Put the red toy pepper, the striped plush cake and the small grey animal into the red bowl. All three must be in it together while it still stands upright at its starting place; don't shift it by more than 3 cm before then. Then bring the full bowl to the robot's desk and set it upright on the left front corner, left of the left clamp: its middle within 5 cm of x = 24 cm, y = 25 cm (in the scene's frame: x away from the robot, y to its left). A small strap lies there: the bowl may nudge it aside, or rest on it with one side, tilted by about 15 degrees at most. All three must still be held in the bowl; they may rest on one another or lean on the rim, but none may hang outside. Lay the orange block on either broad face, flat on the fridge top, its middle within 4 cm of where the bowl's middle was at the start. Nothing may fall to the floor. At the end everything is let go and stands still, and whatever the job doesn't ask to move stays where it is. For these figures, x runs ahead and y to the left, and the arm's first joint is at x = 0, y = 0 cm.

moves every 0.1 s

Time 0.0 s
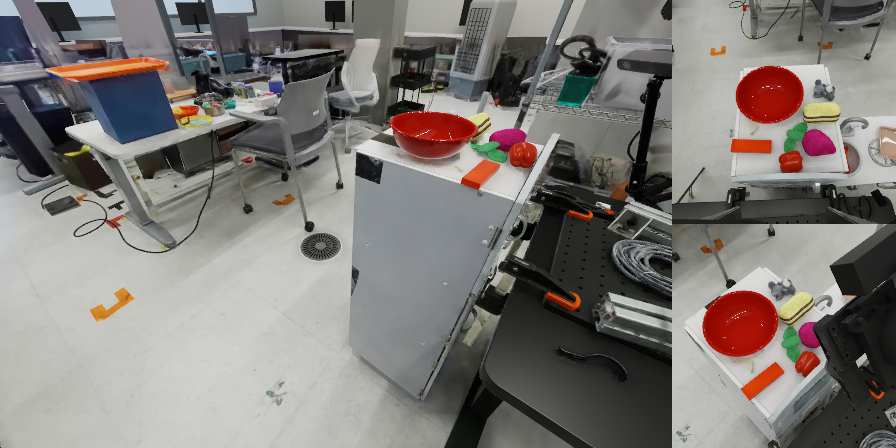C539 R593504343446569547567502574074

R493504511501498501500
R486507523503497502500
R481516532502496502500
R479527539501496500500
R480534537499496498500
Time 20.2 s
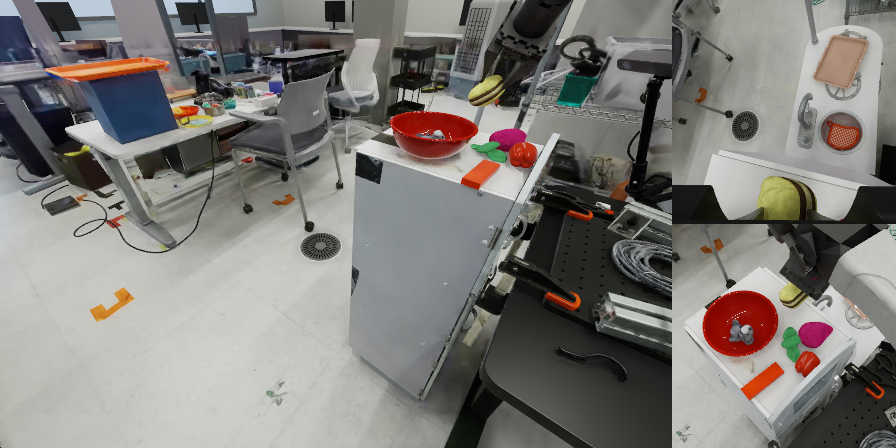C539 R575534393506578563584530455032

R500497500
R500497500
R499498500
R499498500
R499498500
R500498500
R500498500
hold
R499498500
hold
R485494497502495504490
R471490494504489507490
R473491495503490507490
R463492488503486508490
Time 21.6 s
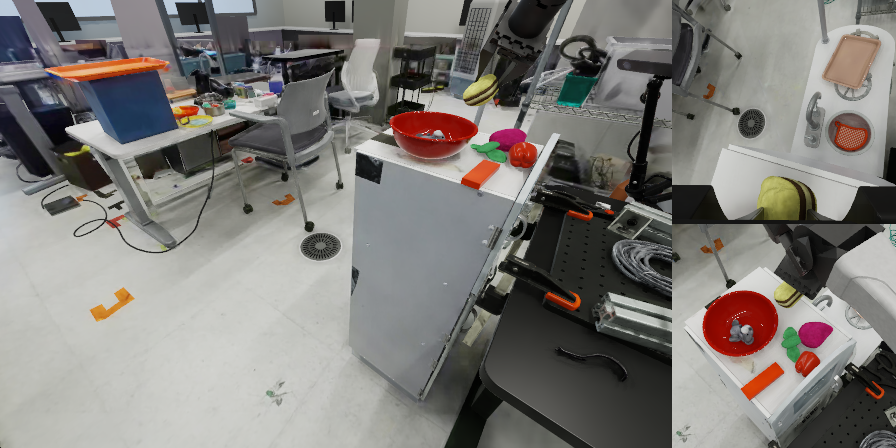C539 R571533393501576565586532461032

R457493483503484508490
R458494482502484508490
R454494481502483509490
R453494481503483509490
R453496481503483509490
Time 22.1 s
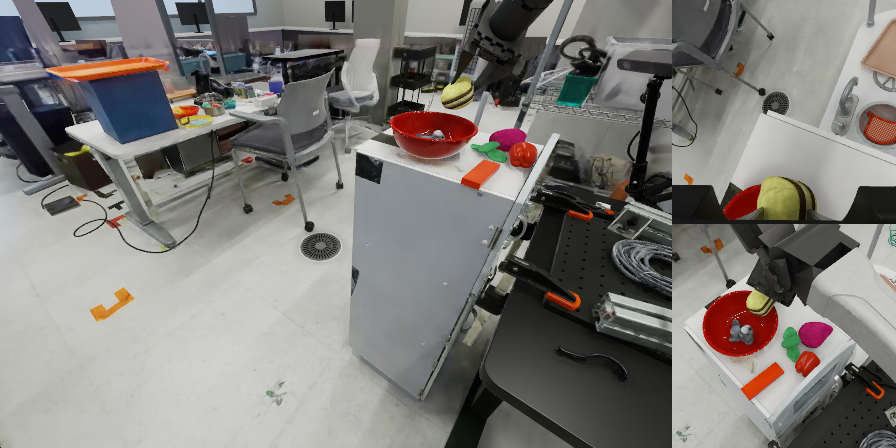C539 R556533387484574565589539478032

R451496480503484509490
R449494481504485510490
R454495486504487509490
R461506490503491507490
R467519493502493506490
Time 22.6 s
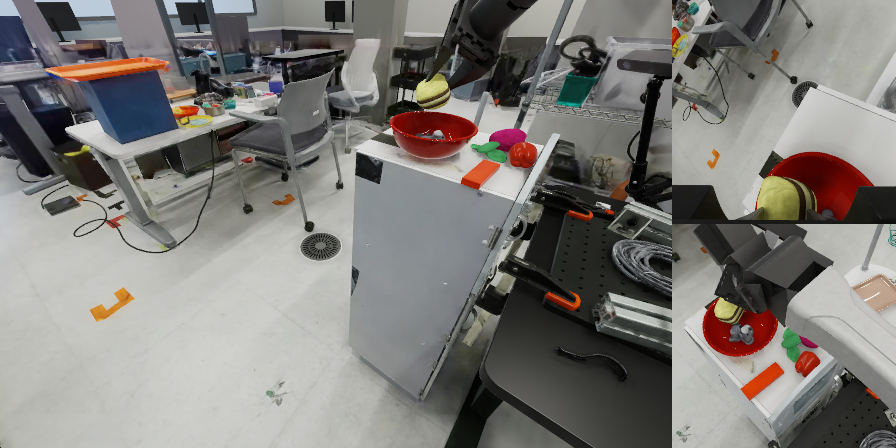C539 R542530381468569565588548493032

R477533496500496503490
R486545495497497499490
R493535495497498499490
R493522497499498501490
R492512497500498502490
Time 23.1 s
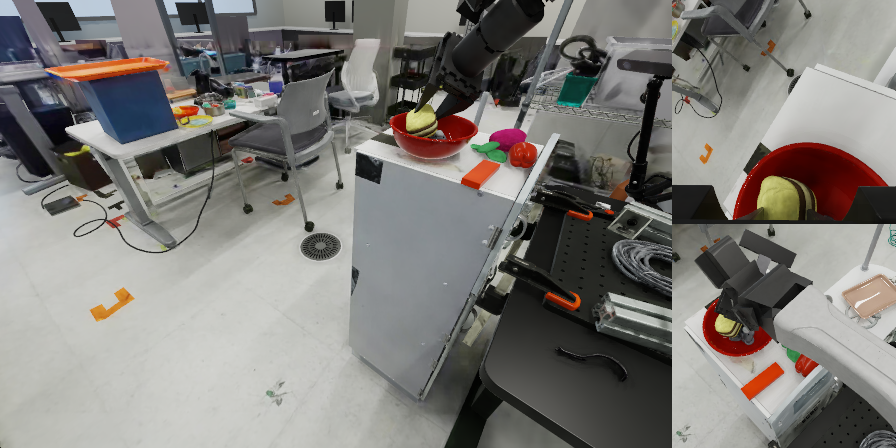C539 R540544380469571563589545493032

R493506497500498502490
R494501496500498502490
R495502496
R495502495499498502530
R495502495499498502530
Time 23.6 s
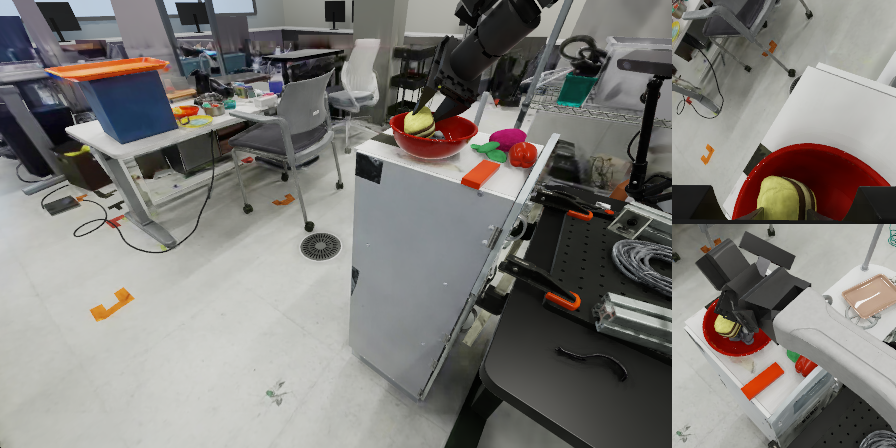C539 R539545380468571563589545494042

R498501493498498500529
R501500493498499499509
R506490490498498498500
R511481487498497496500
R517468484498493495500
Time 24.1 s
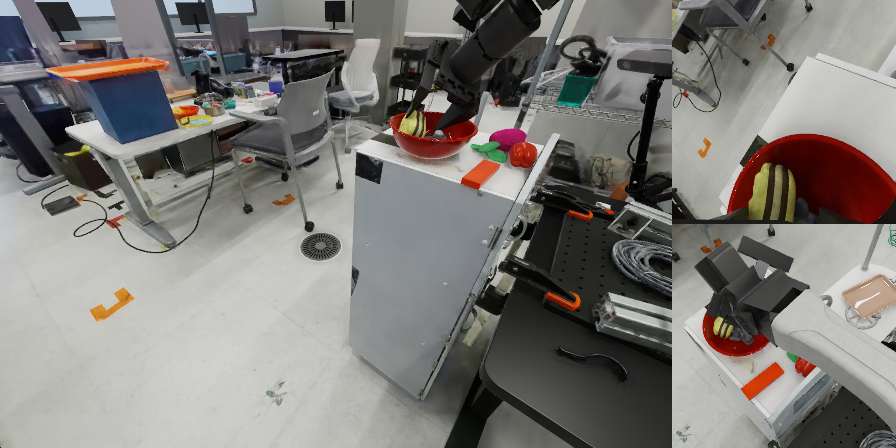C539 R540545378468573561590543495061

R520454482500489495500
R526459481500484492500
R532471481499482488500
R536489481497480484500
R539502482495479481500
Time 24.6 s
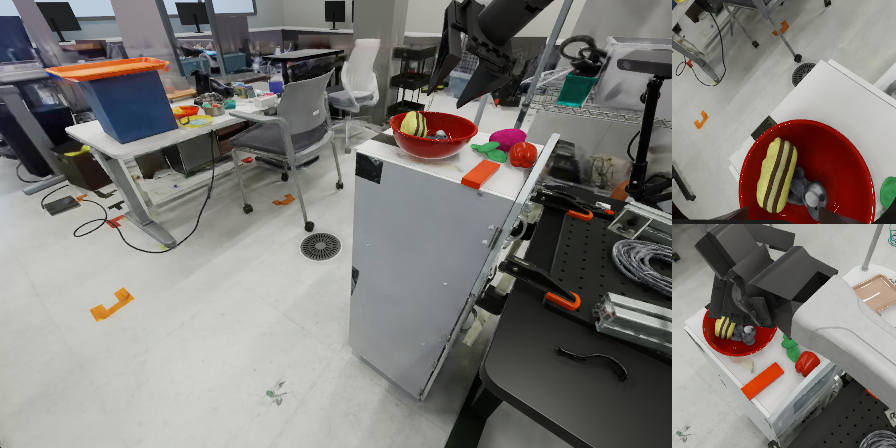C539 R546534370463576554593535514061

R542508484494479480500
R543506485495479480500
R542501484496478482500
R541497483496478483500
R540497482496478483500
